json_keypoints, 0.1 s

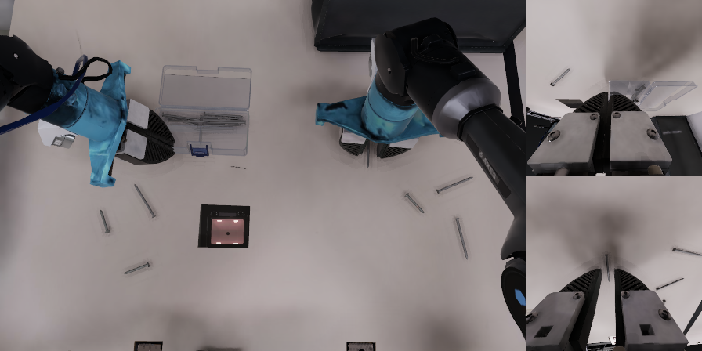R 349 -171 20, -3 -1 -100, -11 -99 1, 21. L 349 121 27, -4 -52 -85, 100 -4 -1, 2. Camera 119 -29 692, 27 1 -96, 0 -100 -1
{"right": {"points": [352.6, -169.7, 140.1, 351.0, -150.4, 19.9, 346.6, -190.8, 20.4]}, "left": {"points": [352.9, 184.3, 129.5, 359.6, 121.0, 27.2, 337.7, 122.0, 27.5]}}

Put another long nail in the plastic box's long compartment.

{"right": {"points": [354.4, -167.5, 128.5, 353.9, -147.8, 8.4, 349.5, -188.1, 8.7]}, "left": {"points": [352.8, 184.1, 129.6, 358.5, 120.8, 27.3, 338.5, 121.7, 27.6]}}
